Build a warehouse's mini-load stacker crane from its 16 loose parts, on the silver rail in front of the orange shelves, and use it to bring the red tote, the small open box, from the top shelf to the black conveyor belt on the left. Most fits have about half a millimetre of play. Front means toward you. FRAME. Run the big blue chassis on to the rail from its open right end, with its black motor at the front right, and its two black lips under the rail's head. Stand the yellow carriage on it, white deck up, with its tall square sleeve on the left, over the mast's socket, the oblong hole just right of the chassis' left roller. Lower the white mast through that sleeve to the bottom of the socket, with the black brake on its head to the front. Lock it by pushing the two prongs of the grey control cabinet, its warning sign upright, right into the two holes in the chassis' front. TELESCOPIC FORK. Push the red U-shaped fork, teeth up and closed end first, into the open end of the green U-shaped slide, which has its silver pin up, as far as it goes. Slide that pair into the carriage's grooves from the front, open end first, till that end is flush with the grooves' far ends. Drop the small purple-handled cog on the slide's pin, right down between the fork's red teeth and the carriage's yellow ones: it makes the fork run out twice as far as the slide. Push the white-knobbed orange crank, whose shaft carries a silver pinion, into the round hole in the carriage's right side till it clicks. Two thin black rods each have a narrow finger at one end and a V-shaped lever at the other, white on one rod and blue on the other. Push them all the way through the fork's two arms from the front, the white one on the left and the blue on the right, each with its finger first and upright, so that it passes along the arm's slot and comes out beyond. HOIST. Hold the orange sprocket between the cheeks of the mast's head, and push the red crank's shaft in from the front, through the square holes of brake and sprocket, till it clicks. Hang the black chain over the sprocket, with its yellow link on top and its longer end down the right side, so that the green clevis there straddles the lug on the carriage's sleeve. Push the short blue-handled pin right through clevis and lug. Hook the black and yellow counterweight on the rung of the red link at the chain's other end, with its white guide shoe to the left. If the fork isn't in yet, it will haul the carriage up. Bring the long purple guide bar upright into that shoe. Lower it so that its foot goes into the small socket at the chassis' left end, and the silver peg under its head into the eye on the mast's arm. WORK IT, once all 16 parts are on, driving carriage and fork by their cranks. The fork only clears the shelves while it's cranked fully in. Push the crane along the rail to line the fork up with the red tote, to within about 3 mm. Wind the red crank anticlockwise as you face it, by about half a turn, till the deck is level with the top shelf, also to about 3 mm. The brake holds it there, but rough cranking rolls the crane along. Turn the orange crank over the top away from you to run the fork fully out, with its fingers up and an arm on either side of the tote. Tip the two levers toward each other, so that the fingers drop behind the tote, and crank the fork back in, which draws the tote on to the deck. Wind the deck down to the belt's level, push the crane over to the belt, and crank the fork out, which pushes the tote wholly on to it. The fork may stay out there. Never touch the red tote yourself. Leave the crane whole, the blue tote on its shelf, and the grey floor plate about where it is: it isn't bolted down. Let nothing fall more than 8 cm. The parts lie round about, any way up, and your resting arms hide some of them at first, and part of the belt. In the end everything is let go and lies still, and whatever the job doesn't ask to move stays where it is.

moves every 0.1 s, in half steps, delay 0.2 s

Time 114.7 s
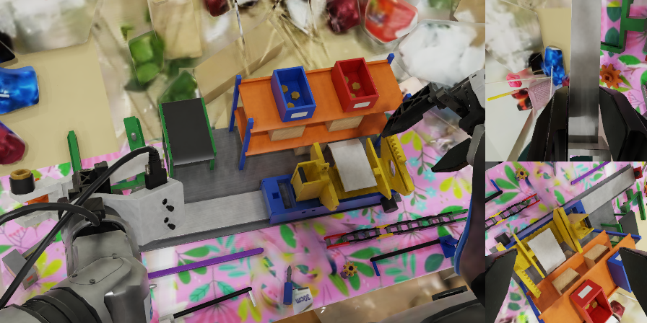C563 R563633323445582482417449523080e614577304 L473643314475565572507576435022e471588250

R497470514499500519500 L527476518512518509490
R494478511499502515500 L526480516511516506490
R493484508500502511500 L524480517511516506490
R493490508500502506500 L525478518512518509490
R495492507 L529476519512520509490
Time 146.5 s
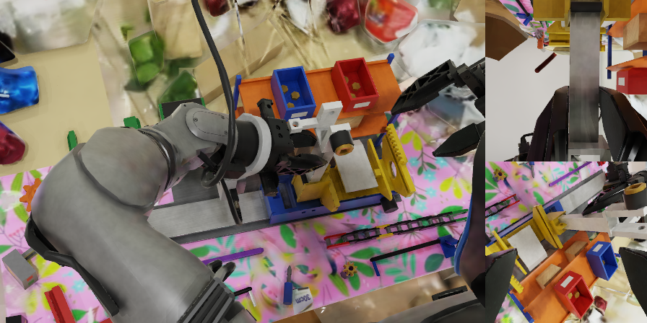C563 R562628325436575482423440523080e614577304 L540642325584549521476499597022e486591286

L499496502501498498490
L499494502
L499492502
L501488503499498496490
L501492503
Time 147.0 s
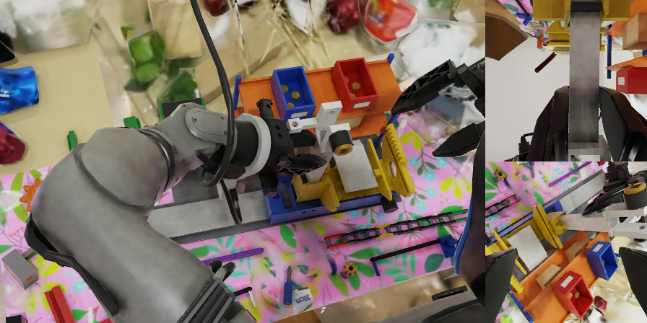C563 R562628325436575482423440523080e614577304 L540642325585549521476499597022e486591286

L501496503
L502500501
L502502501
hold
hold
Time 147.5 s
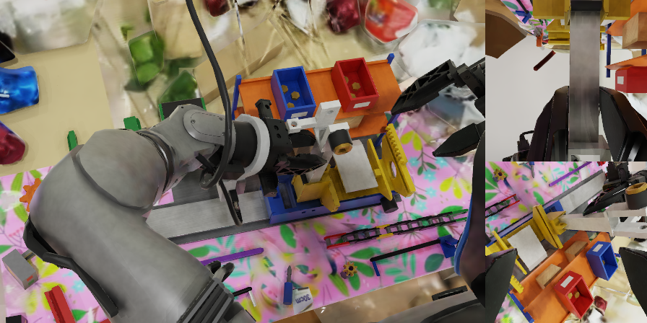C563 R562628325436575482423440523080e614577304 L540642325585548522475500597022e486591286

L501496503
L501496503
hold
L502496501
L502496501
L502496501
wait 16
L499502502
L500504500
L502506501
L502508501
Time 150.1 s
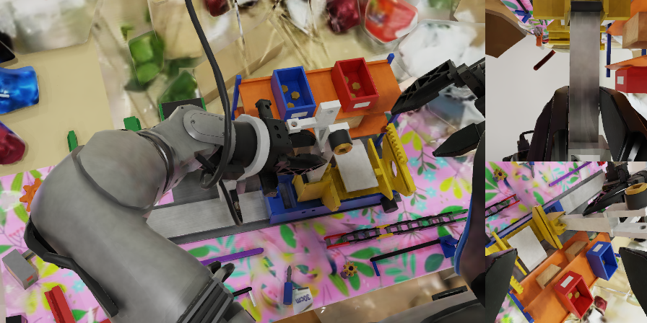C563 R562628325436575482423440523080e614577304 L540642325585548522475499597022e486591286

L500510500
L501508498
L501508498
L501510498
L501510498
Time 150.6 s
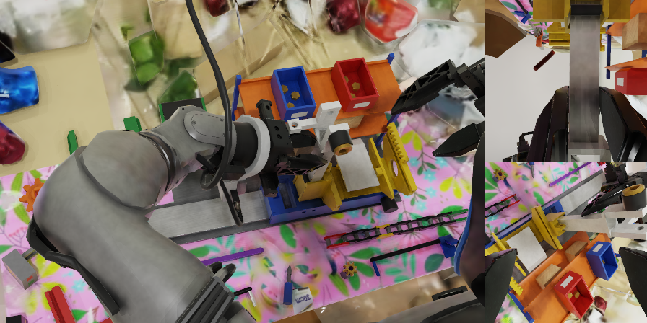C563 R562628325436575482423440523080e614577304 L540643325585547522475499597022e486592286

L501510498
L501514498
L501520498
L501522498
L499524497
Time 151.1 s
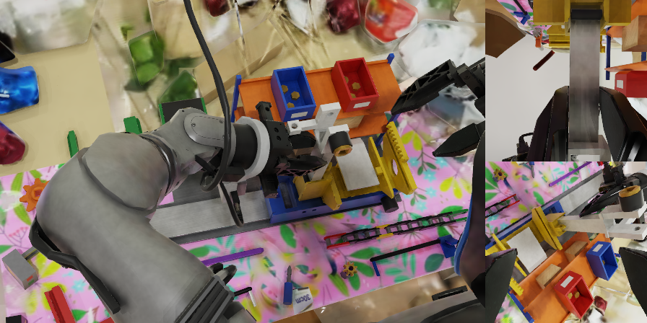C563 R562628325436575482423440523080e614577304 L541644325586547522475499597022e487593287

L499518497
L499516497
L499514497
L499516497
L500500500500500500490
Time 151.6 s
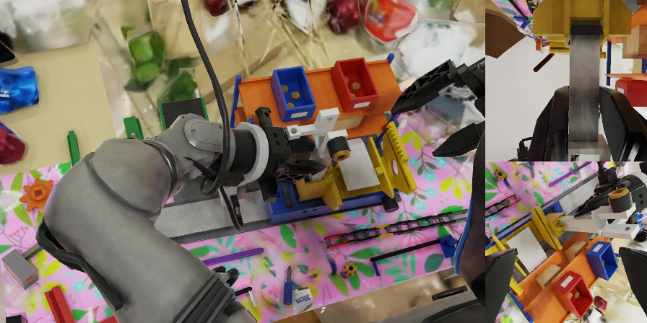C563 R562628325436575482423440523080e614577304 L541646325586546522476499597022e487595287

hold
hold
hold
hold
L500504500
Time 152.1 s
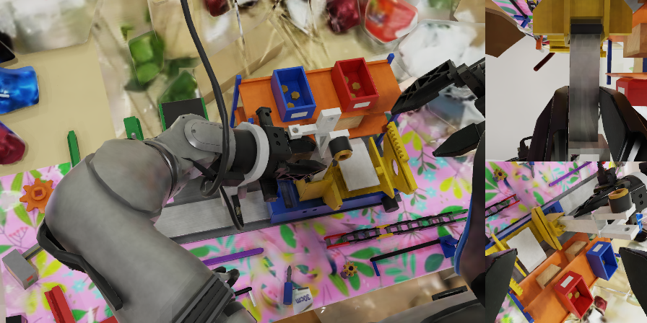C563 R562628325436575482423440523080e614577304 L541646325586546522476499597022e487596287

L503504499
L503506499
L501508498
L500510500
L501512498
L500514500
L500500500500500500490
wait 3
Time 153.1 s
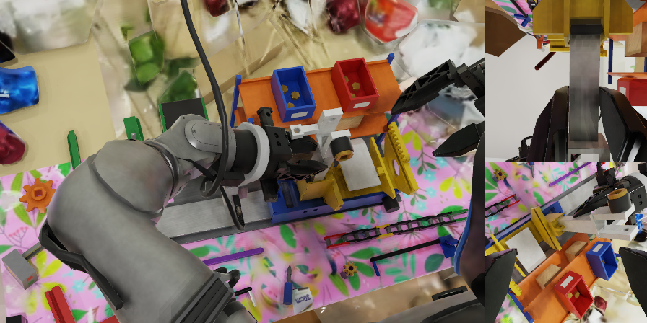C563 R562628325436575482423440523080e614577304 L541646325587545522476499597022e488596287

hold
L500498500
L500496500
L500496500
L500496500
hold
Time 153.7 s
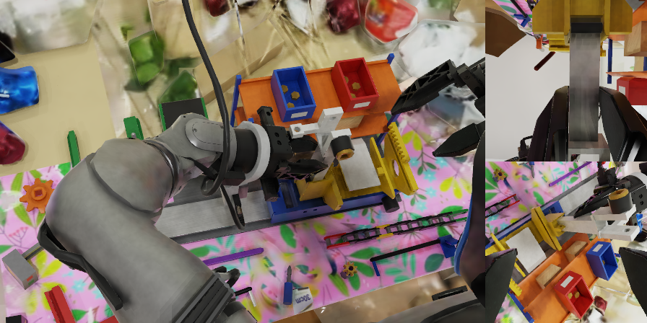C563 R562628325436575482423440523080e614577304 L541646325586545522476499597022e487595287

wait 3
L498500499
L498502499501500498490
L498504499501502496490
L498504499
L498508499
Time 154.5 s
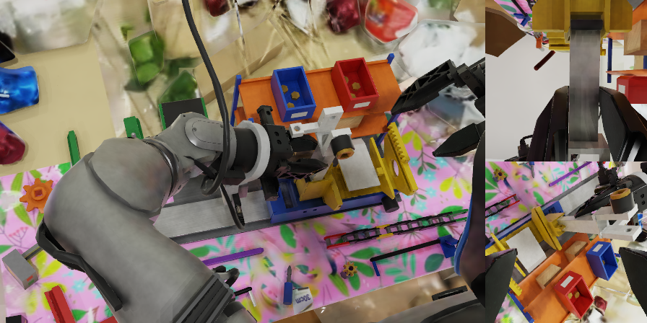C563 R562628325436575482423440523080e614577304 L541645325587545522476499597022e487596287

L500514500
L500516500
L500512500
L500510500
L500510500
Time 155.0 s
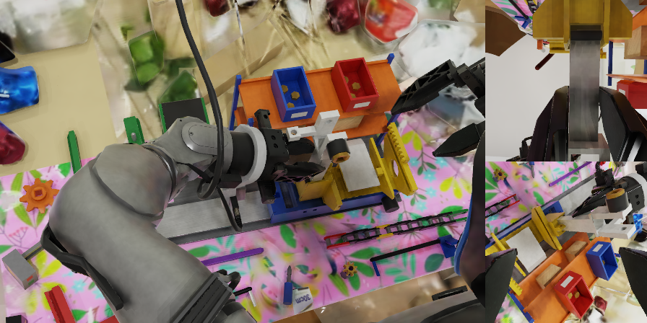C563 R562628325436575482423440523080e614577304 L541647325587544521477499597022e488598287

L500510500
L500500500
hold
hold
hold
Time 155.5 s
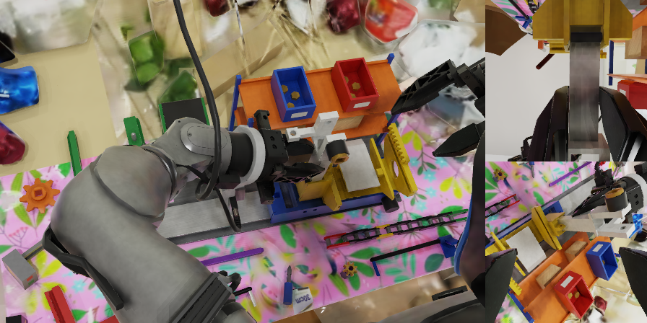C563 R562628325436575482423440523080e614577304 L541647325587544521477499597022e488598287

hold
L500502500
L502504501499502502490
L502504501
L502506501
L502508501
L502508501
L502508501
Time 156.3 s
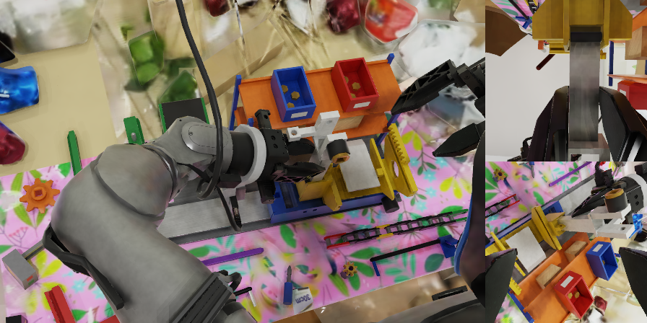C563 R562628325436575482423440523080e614577304 L541647325587544520478499598022e488598287

L500500500
hold
hold
hold
hold
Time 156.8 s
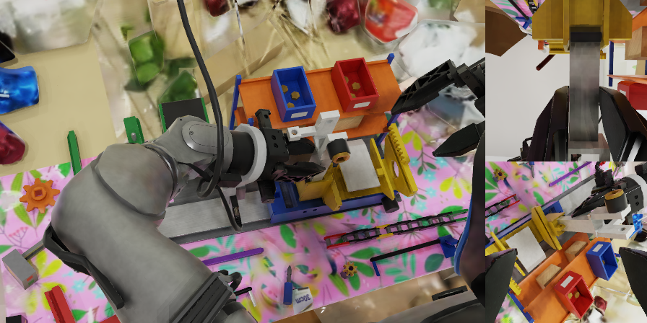C563 R562628325436575482423440523080e614577304 L541647325587544521478499597022e488598287

L500498500
L500496500
L500494500
L500494500
L500494500
L500494500
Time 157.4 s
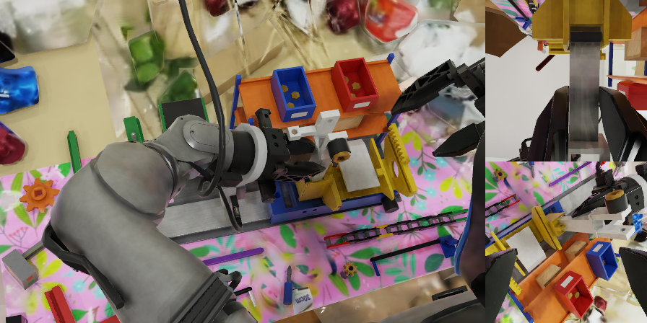C563 R562628325436575482423440523080e614577304 L541647325587545521477499597022e488597287

L500494500
L502494501
L502494501
L502496501
L502494501
L502494501
L502496501
L500496500
L500498500
L501500498
L499500497
L499502497503500497490
L499502497
L499504497
L499506497
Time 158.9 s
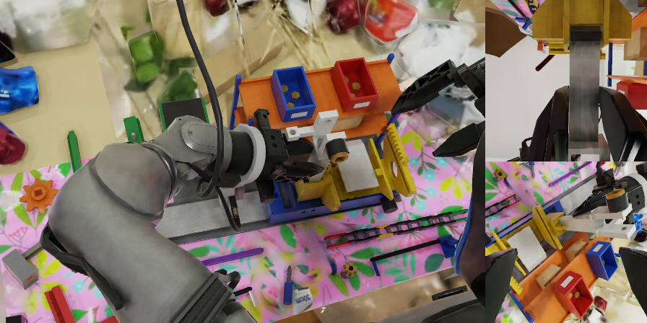C563 R562628325436575482423440523080e614577304 L540647325587545521477499597022e488597287

L501506498
L501508498
L501506498
L501504498
hold
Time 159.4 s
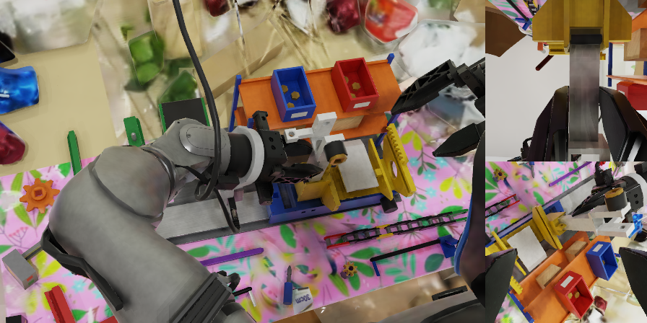C563 R562628325436575482423440523080e614577304 L540648325587544521477498597022e488598287

hold
hold
hold
hold
hold
L501502498498500499521
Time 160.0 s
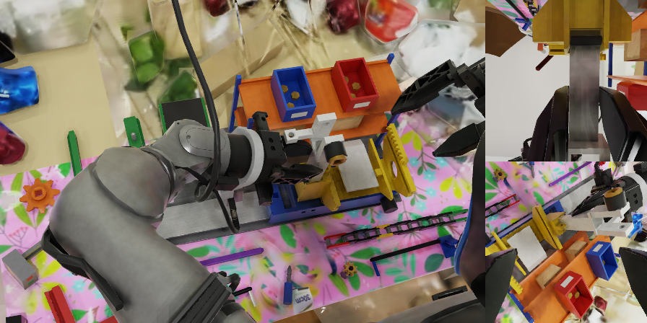C563 R562628325436575482423440523080e614577304 L540648325587544521477498597022e488598287

L500502500498500499521
L500502500498500499514
L500502500
hold
hold
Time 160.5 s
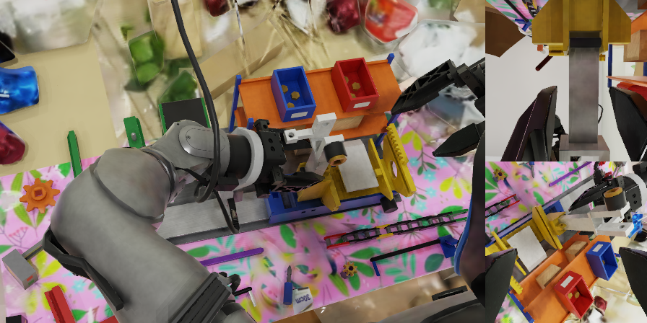C563 R562628325436575482423440523080e614577304 L540648325587544521477498597041e488599287

hold
hold
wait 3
L489494496
L479490494
L463480491
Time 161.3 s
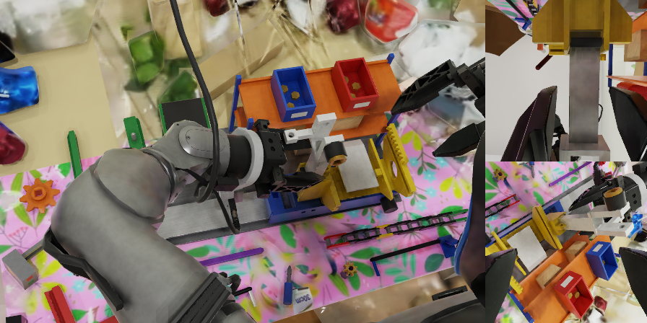C563 R562628325436575482423440523080e614577304 L540648325587543522477499597041e487598286

L454474487
L454486485498488493500
L461500484496474488500
L466508481495464483500
L466508483493460483500
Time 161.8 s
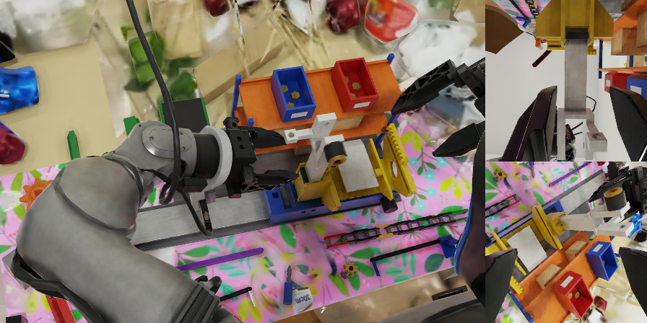C563 R562628325436575482423440523080e614577304 L530645323587541528469500595041e482596281

L466508481493460485500
L466510483491460484500
L464510481490460486500
L464512483490458488500
L462510482488458487500
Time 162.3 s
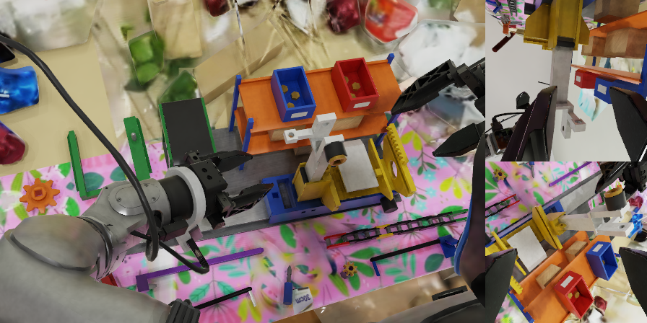C563 R562628325436575482423440523080e614577304 L521648320578534553441510580041e476598273

L463514480487460489500
L461514479485458488500
L461514477484458490500
L461514477484458492500
L459516477482460491500e489500460
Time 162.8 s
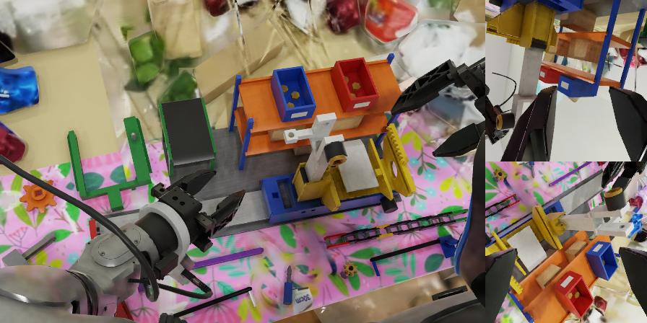C563 R562628325436575482423440523080e614577304 L511650318559535573419521555041e474598265

L460518475481460493500e492500459
L461514479481460493500
L464512481481462493500
L460516475479460494500
L457520472476460496500
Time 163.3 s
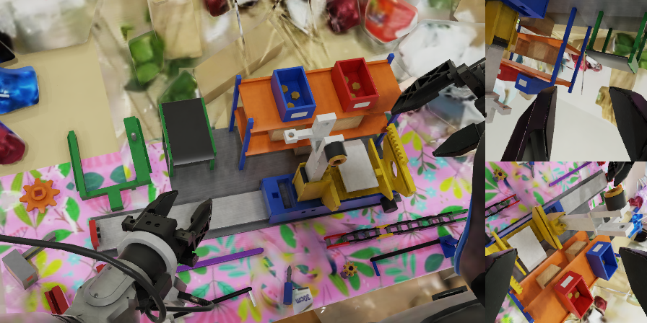C563 R562628325436575482423440523080e614577304 L501653314535542583408530524041e472597258

L456522469475460497500
L455526467473462499500
L455526467471462498500
L455526465470462500500
L455524465470462500500
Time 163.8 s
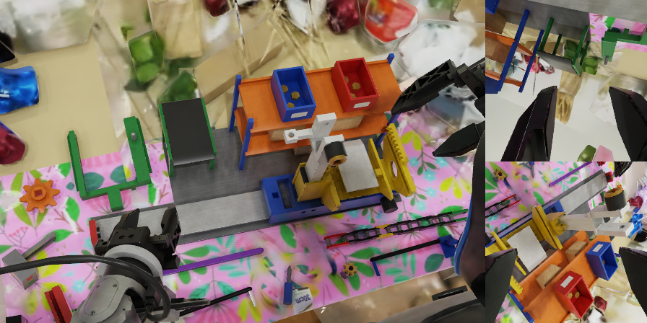C563 R562628325436575482423440523080e614577304 L490656311509555583405531490041e471595254

L454526464470464502500
L452526463467466503500
L450526463466466505500
L450526463466466505500
L448526462466468507500
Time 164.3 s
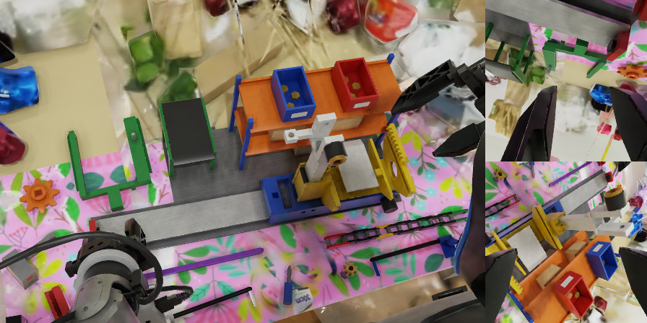C563 R562628325436575482423440523080e614577304 L477660305485571569412522458041e471591252

L444526461465470509500
L442524462467472509500
L449522464469476510500
L460520470474482508500
L478514479483490505500
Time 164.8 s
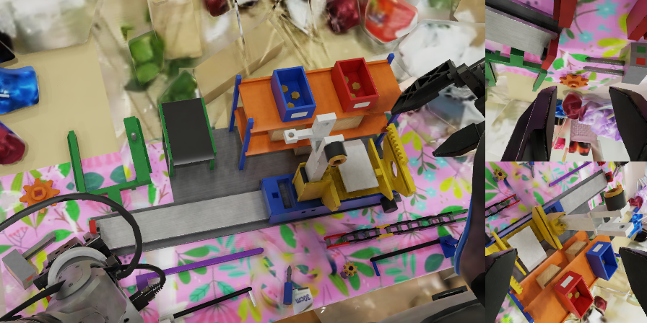C563 R562628325436575482423440523080e614577304 L465664299467583546423505436041e471590253

L479510482485492505500
L480508484487494506500
L480508484487494506500e499506497
L483508483488494504500
L483506488490494505500
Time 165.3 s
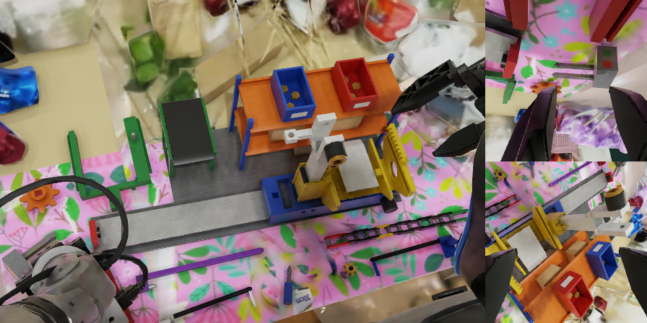C563 R562628325436575482423440523080e614577304 L460666296461585534428495431041e471590255

L483504489490494505500
L483508488490496505500
L487506489490496503500
L491504490495498502500
L496502492
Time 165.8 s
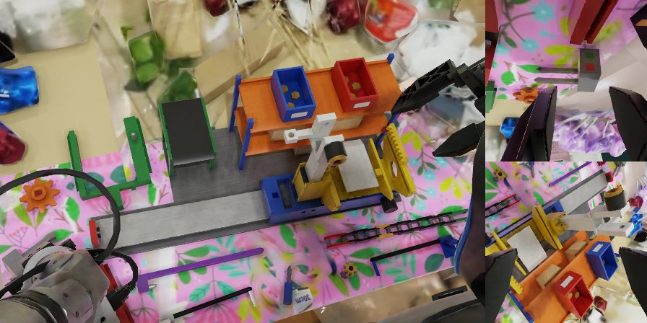C563 R562628325436575482423440523080e614577304 L457667295457586527431489429041e471591255

L498502493
L498502493
L498502493
L498502493
L498502493
L498502493
L498502493
L498502493
L498502493
L500502494
L500502494
L500502494
L499502496
L499502496
L499502496
L501502496
L501502496
L499502496
L499502496
L501502496
L501502496
L499502496
L499502496
L495518496497500501500
L490530498495500502500
L488526498
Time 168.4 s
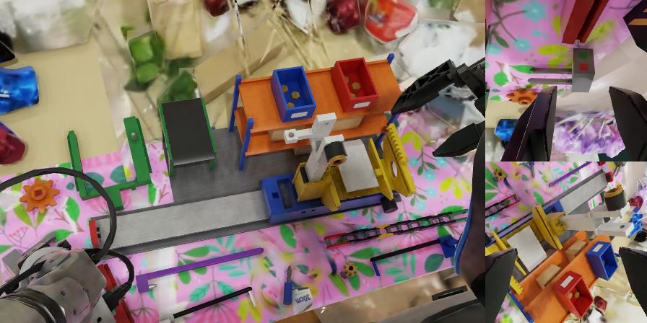C563 R562628325436575482423440523080e614577304 L456668294457586526431487428041e471592256

L485518499
L487518500
L491516501
L491514501
L491512501
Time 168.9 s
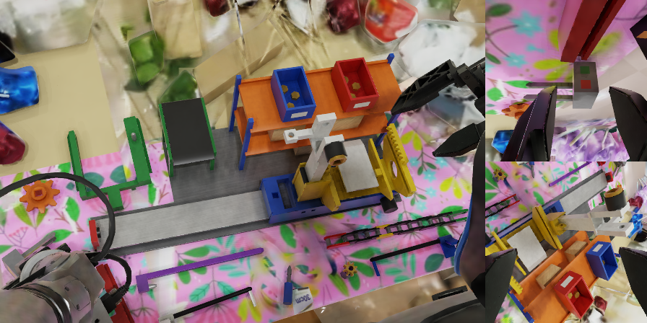C563 R562628325436575482423440523080e614577304 L454673295456586525431486429041e472595259

L491514501
L489512500
L492512499
L492510499
L494510500
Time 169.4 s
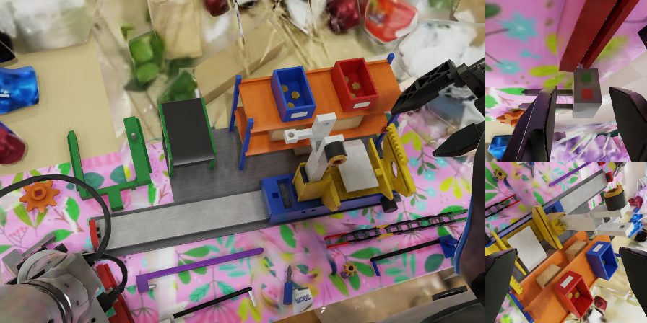C563 R562628325436575482423440523080e614577304 L453676296456586525432486429041e472597260

L496508501
L498504499
hold
hold
hold
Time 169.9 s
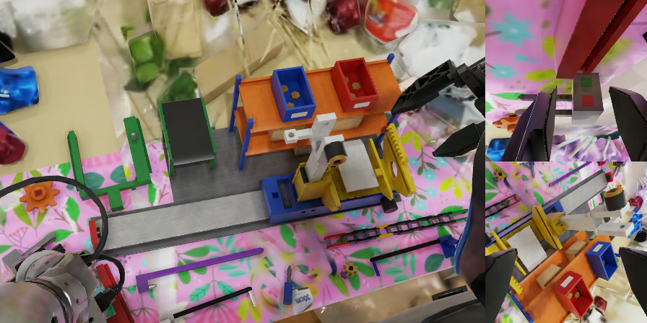C563 R562628325436575482423440523080e614577304 L452677296456586525432486429041e472598261

L498500499500500500467
L499500497500500500467
L498500499500500500481
L498500499500500500490
L499500497500500500490
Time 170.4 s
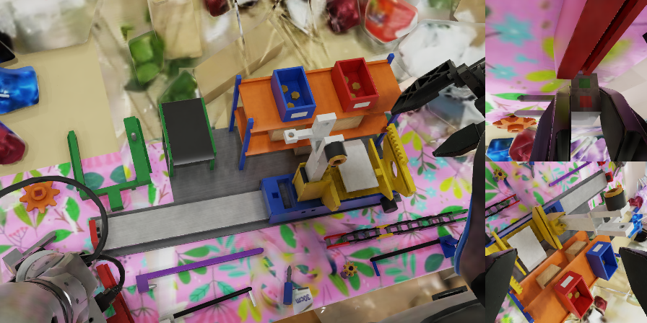C563 R562628325436575482423440523080e614577304 L452677296456586525431486429019e472598261

L499500497500500500490
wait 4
R499510496 L500498500
R499522491 L500496500
R498530487 L500494500
R496530488 L501492503
R496530488 L499490502
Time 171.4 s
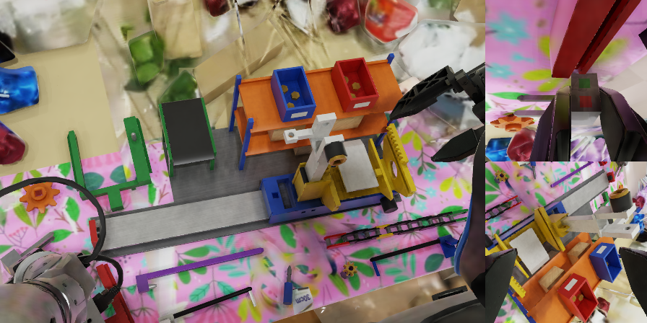C563 R562631324436575482424440524080e614578304 L452677296456586525432486428019e472597261

R496532488 L499490502
R497532486 L501490503
R497524490 L501492503
R497522490506498502500 L501484503
R497526490509500503500 L499476502
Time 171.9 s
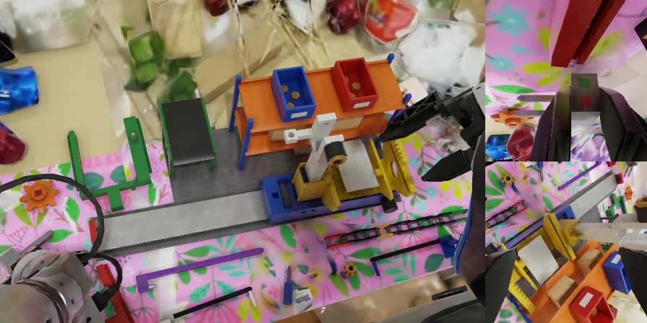C563 R562638321436575482424440524080e615580304 L452675296456587525432486428019e472595260

R496530488513500505500 L501470503
R497530490515500505500 L504470501
R496522492513498505500 L504476501
R498518495513498505500 L515480501498500495490
R499514496513500505500 L523480502497498490490
